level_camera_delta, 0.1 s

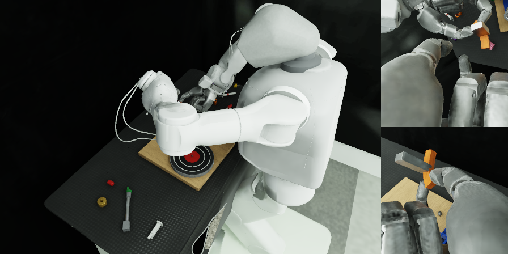R -34 852 985, -99 8 -7, -11 -72 68, 9, tips -38 -88 191, -36 -102 191, -21 -77 97, -3 -80 91, 17 -87 79. L -58 771 958, 65 68 33, -74 46 50, 19, tips -42 86 193, -40 111 192, -20 80 101, 0 82 92, 19 85 84. Camera 1086, 1 71 70, 100 -1 0

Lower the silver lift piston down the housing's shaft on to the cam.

R500500500500500500491t500500500 L501503494503470475503t500501500i500499500
